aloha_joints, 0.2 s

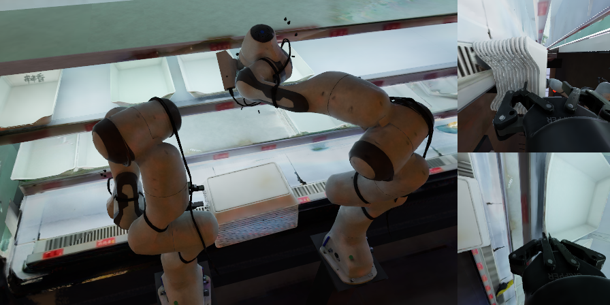R joints -17 -31 44 -122 8 130 114, 483 -23 496, 56 2 -83, 83 0 56, 5. L joints -6 5 35 -164 -61 86 -100, 245 181 191, -1 -100 -9, -2 -9 100, 88. Camera -560 295 1135, 72 -19 -67, -26 -97 0
[-0.111, 0.088, 0.611, -2.858, -1.067, 1.503, -1.738, 1.00, -0.292, -0.544, 0.767, -2.131, 0.138, 2.271, 1.990, 0.06]

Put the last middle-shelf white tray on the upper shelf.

[-0.111, 0.085, 0.611, -2.861, -1.064, 1.504, -1.743, 0.99, -0.291, -0.553, 0.763, -2.131, 0.138, 2.272, 1.988, 0.00]
